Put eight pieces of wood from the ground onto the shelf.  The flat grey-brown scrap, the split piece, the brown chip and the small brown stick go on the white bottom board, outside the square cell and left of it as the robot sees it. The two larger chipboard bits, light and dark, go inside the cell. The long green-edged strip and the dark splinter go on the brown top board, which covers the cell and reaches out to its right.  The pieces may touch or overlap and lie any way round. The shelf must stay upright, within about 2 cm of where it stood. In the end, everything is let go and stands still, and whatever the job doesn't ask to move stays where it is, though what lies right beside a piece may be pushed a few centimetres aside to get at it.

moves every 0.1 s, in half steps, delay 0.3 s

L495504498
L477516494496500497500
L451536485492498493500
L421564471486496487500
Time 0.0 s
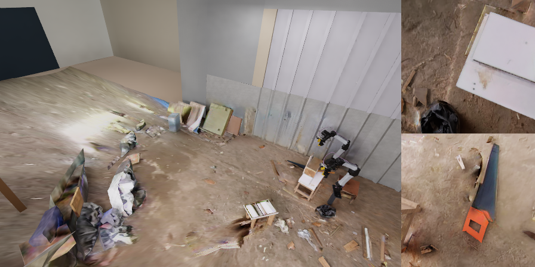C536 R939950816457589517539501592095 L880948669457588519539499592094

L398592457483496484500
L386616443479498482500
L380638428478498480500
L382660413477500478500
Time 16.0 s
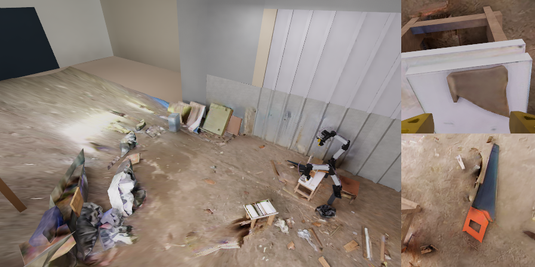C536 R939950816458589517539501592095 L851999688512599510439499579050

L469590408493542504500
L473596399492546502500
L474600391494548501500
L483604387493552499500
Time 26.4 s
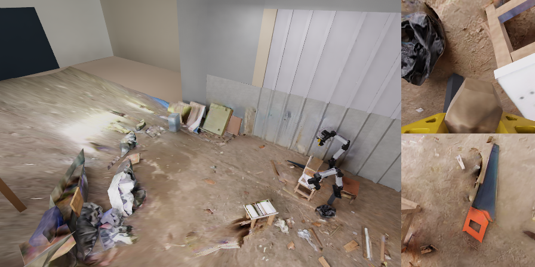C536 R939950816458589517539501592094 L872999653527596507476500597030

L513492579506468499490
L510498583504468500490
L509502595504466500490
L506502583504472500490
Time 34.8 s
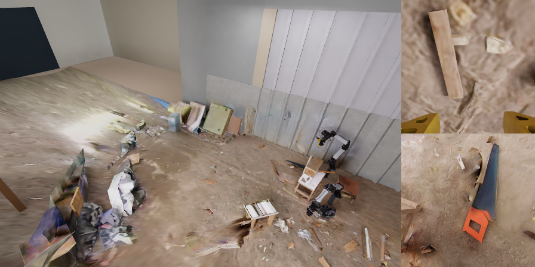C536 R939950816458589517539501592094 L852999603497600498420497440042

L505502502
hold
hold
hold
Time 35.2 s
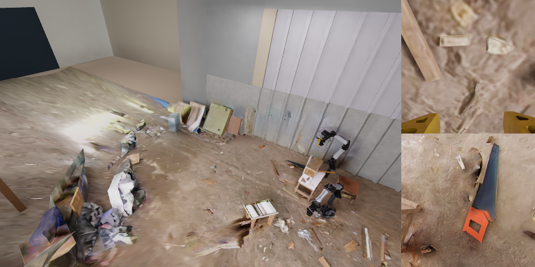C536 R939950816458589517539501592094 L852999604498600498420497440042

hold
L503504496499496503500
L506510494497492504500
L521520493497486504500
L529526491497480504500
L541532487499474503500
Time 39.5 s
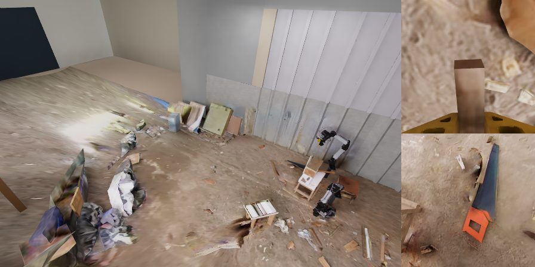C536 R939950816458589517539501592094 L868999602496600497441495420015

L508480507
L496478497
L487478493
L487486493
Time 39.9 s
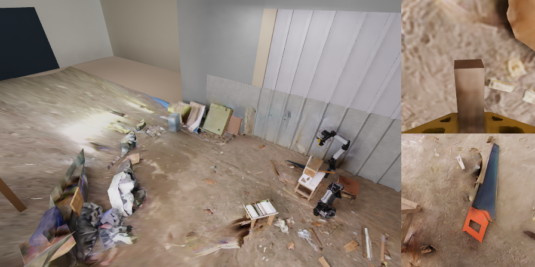C536 R939950816458589517539501592094 L871999603499600499441499420015

L494496497
hold
hold
hold
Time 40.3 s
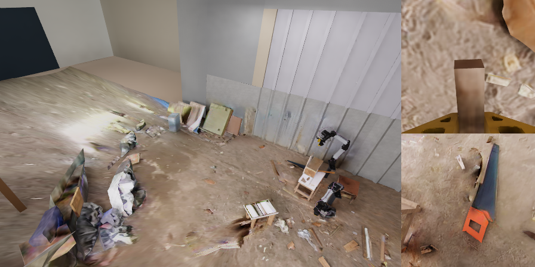C536 R939950816458589517539501592094 L870999603498600498441498420015

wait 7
L498490510500508500490
L499476519500514500490
L499450537500526500490
L493420551500538500490
L486394559499548503490
L487382566499554503490
L498384573499556498490
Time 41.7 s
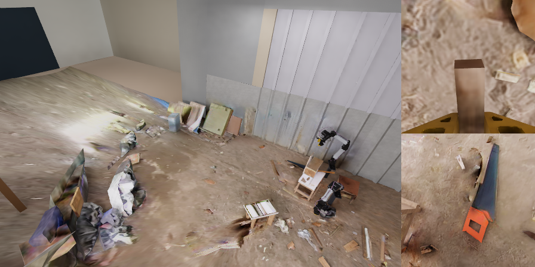C536 R939950816458589517539501592094 L871999606499600499436499423015

L507390578502558495490
L513394579502558492490
L516394577502558492490
L519394578502558492490
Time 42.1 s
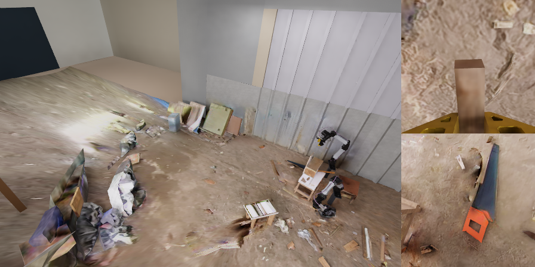C536 R939950816458589517539501592094 L867999616495600497419494441015

L522392579502558492490
L522392579502558490490
L519390578502558490490
L512386575501558493490
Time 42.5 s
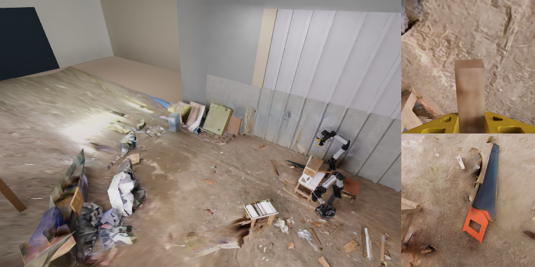C536 R939950816458589517539501592094 L865999627494600498406493466015

L510384574500558496490
L514396578500556496490
L518408585499556494490
L522436588501554493490
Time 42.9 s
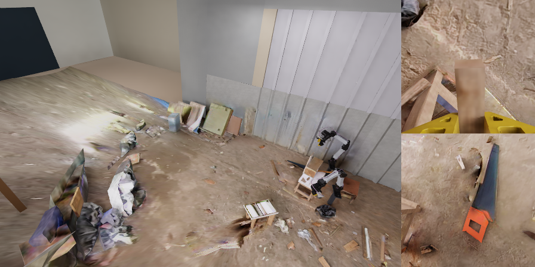C536 R939950816458589517539501592094 L865999639495600499400495494015

L522458588499550494490
L520472573500540496490
L516480573499538498490
L511480576501536502490
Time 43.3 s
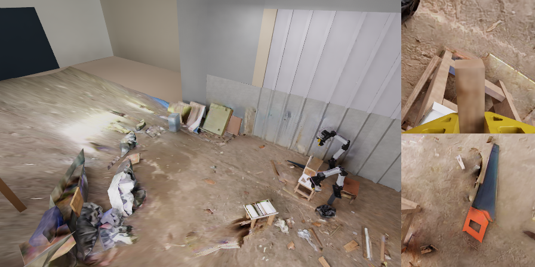C536 R939950816458589517539501592094 L866999653496600500403496522015

L505482579500536504490
L505484581500536504490
L504484584502536504490
L501488579502534504490
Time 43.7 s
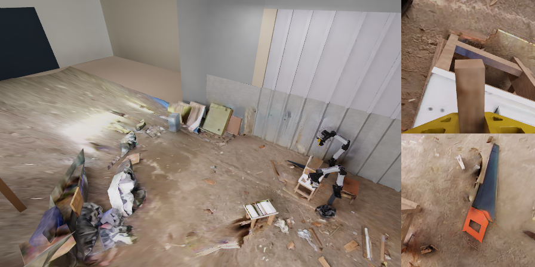C536 R939950816458589517539501592094 L869999666499600501409499541015

L504498580501536502490
L505512579500536500490
L504530563499530498490
L498540547500522500490
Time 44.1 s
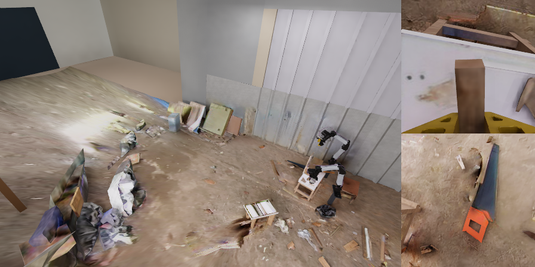C536 R939950816458589517539501592094 L870999680497600502418497557015

L489546526501512502490
L490550512501508502490
L496548505
L496542502
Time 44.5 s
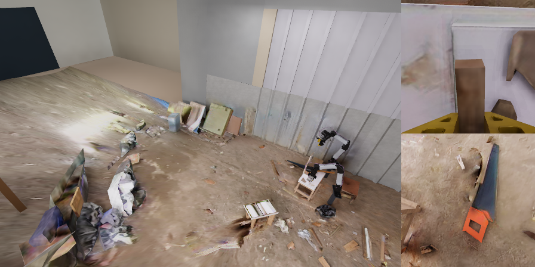C536 R939950816458589517539501592094 L871999689499600501427498568015

L495526503
L495518503
L496512502501504502514
L500512500500502500513
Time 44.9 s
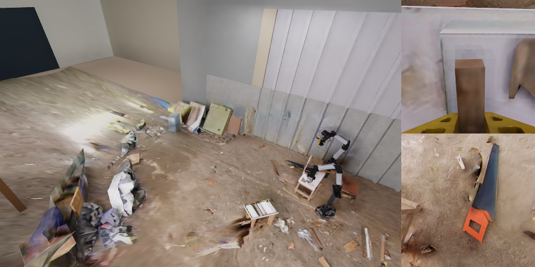C536 R939950816458589517539501592094 L871999690498600501427498569015

L502512499499502498511
L502510499
L502508499
L502506499
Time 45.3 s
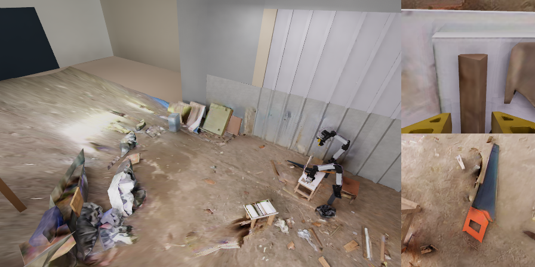C536 R939950816458589517539501592094 L870999690497600502427497569026

L502494499
L501484502
L499464498500502500500
L498446496
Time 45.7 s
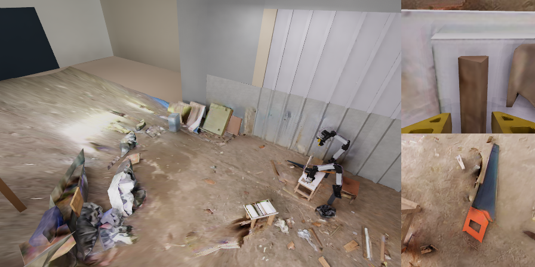C536 R939950816458589517539501592094 L870999690498600502428497569026

L482416471500512504526
L469394446502522508526
L477408449502520508515
L489432467501514506500
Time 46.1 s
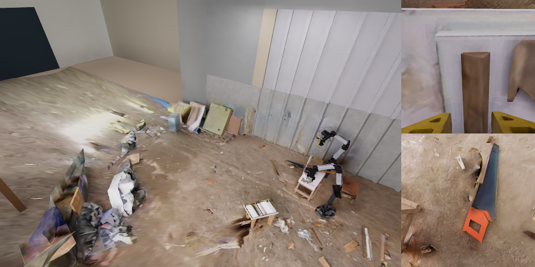C536 R939950816458589517539501592094 L870999690499600501429499570032

L506460490499510503500
L508472502500508500500
L503474505
L500474504
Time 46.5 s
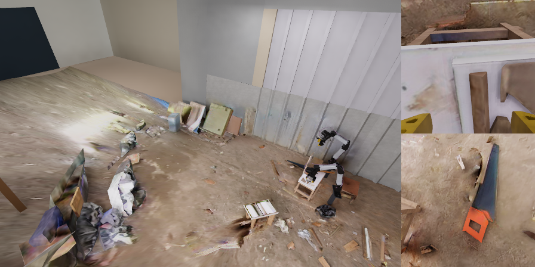C536 R939950816458589517539501592094 L866999682496600502433496574052

L498476505
L497480504
L498486501
L498492501
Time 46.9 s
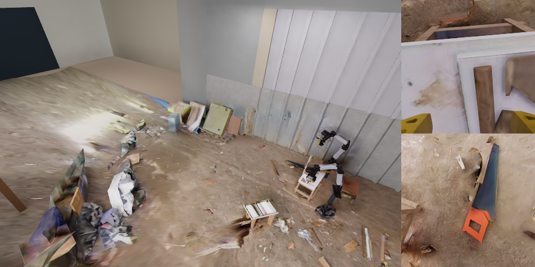C536 R939950816458589517539501592094 L867999682498600501435498576052

hold
hold
hold
hold
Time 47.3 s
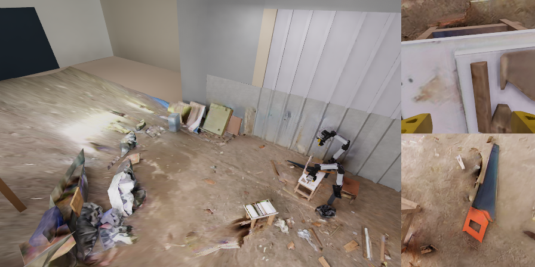C536 R939950816458589517539501592094 L867999683496600502436496576052

L492504498
L476512488500502500500
L450526474501506502500
L424548454498510501500
L400576431497512499500
L383598408498518501500
L374612386499522503500
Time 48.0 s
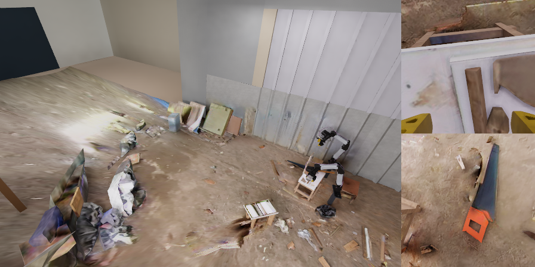C536 R939950816458589517539501592094 L863999681494600503437494577052

L372624362498528505500
L378636343498530508500
L397650326498534508500
L417660313498536508500
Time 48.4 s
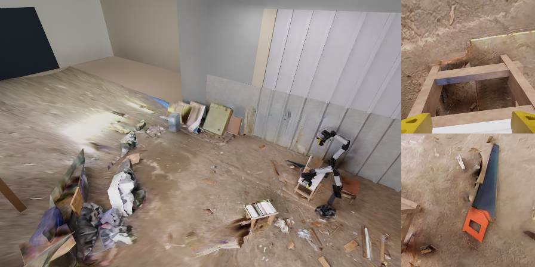C536 R939950816458589517539501592094 L846999665495600502440496580052

L440666305496536509500
L463670307496536509500
L486666320495536507500
L503656335495534507500
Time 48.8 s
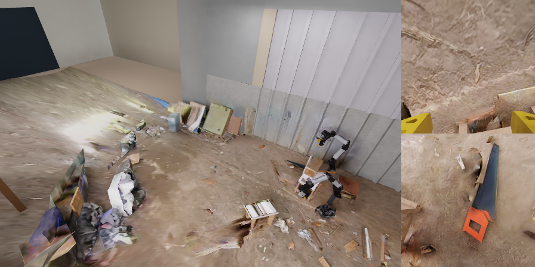C536 R939950816458589517539501592094 L831999636493600500448496586052

L515644358495532507500
L523624386497528506500
L522602414497524506500
L516576449498518505500
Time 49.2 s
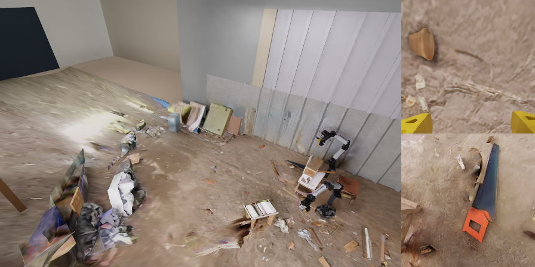C536 R939950816458589517539501592094 L831999605492600498458498591052

L507552478500514504500
L496536497502510504500
L494532506502506504500
L499534507
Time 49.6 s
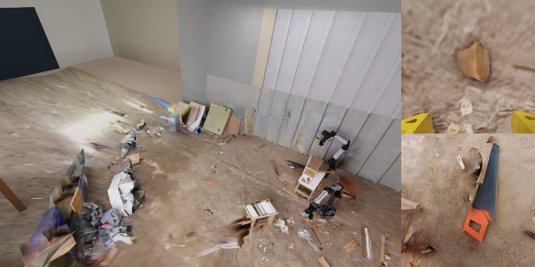C536 R939950816458589517539501592094 L836999590491600497465500594052

L507540512
L507540514506502499500
L509536513506502499500
L506524511
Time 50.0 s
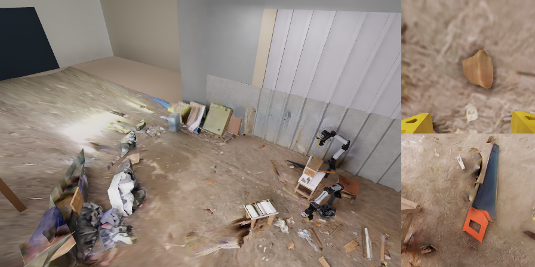C536 R939950816458589517539501592094 L834999588489599496468501595052

L500508504
L496498500
L497496499
hold
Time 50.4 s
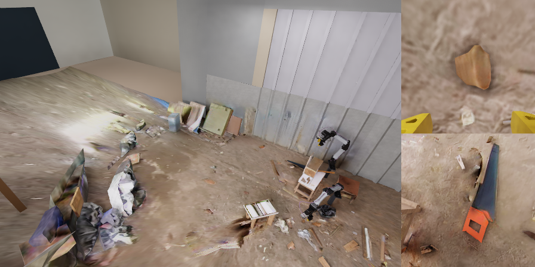C536 R939950816458589517539501592094 L836999590490600498469499595052

hold
hold
hold
hold
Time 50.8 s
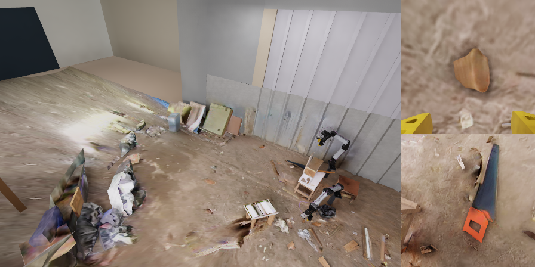C536 R939950816458589517539501592094 L835999590489599498469498595052

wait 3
L495504496498498501500
L487512493496498505500
L482528491497496506500
L479546491497492506500
L482562491498492505500
L486570496497490504500
L494564501499490503500
L494554501500492500500
L493542499500494500500
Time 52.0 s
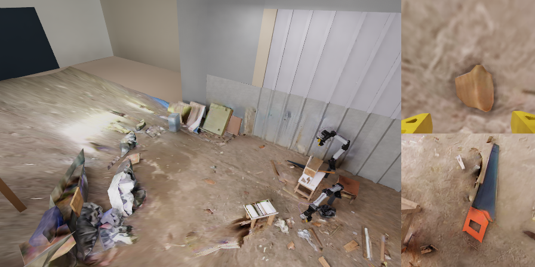C536 R939950816458589517539501592094 L833999589487599497468498595052

L495536498
L501530502
L504528503
L501522502
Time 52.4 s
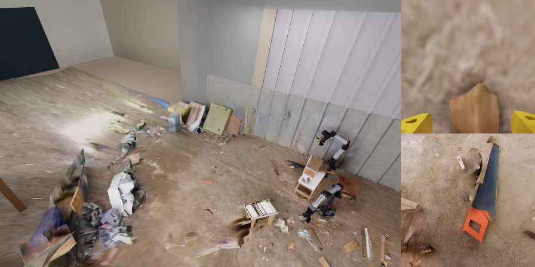C536 R939950816458589517539501592094 L832999589486599496466498594052

L503516501
L504512503
L503510501
L504510503
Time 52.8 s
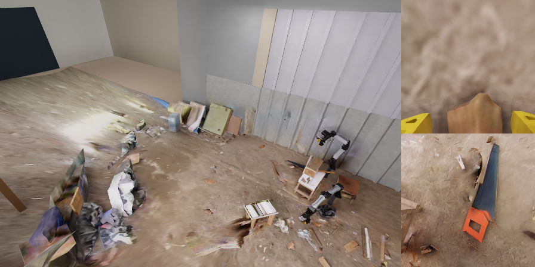C536 R939950816458589517539501592094 L832999589485599496465498594052

L504512503
L504510503
L504510503
L504504503
hold
